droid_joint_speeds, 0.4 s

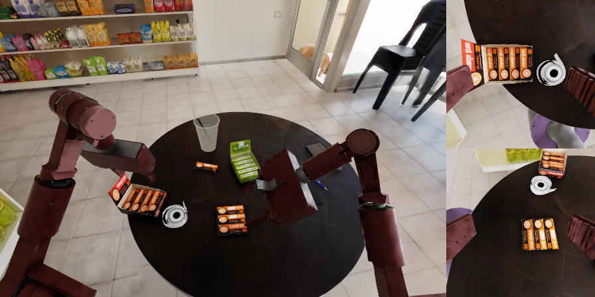R joints 166 -87 -97 -84 59 114 -57, 561 -63 172, -3 70 -71, 100 5 0, 92. L joints 7 96 -65 -88 -17 124 -21, 661 257 179, 27 -5 -96, -21 -98 0, 92. Base. Camera 255 0 658, 74 0 -68, 0 -100 -1

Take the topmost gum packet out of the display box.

[0.00, 0.00, 0.00, 0.00, 0.00, 0.00, 0.00, 0.00, 0.18, -0.01, 0.06, 0.00, 0.05, -0.16, 0.00, 0.26, 0.001, 0.000, 0.000]
